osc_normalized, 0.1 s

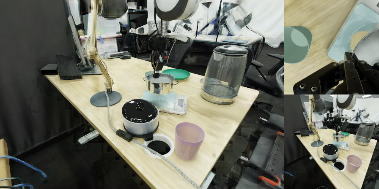R 601 96 113, -1 0 -100, -87 49 1, 5. Camera 201 538 340, 66 -58 -48, -67 -74 -1

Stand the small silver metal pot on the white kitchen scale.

[0.001, 0.010, -0.052, 0.000, 0.000, 0.000, 0.99]
